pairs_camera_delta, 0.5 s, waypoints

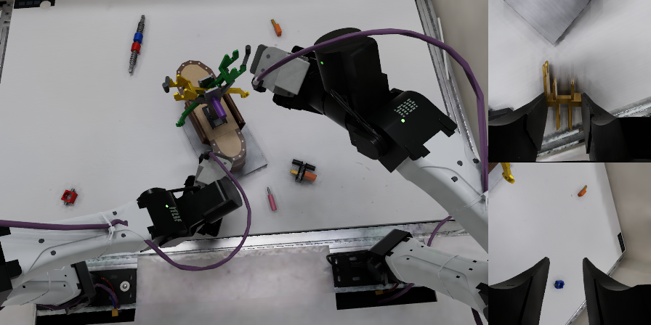R 108 -151 638, -39 -48 79, 33 -87 -37, 38. L -80 110 794, 18 -12 98, 94 32 -14, 39. Camera 804, -1 -33 -94

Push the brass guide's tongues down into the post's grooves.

R: position x=+0 y=+0 z=+0 rotation rx=+0.0 ry=+0.0 rz=+0.1 grip=+1 | L: position x=+5 y=-16 z=-36 rotation rx=+0.4 ry=+1.0 rz=-0.6 grip=-39
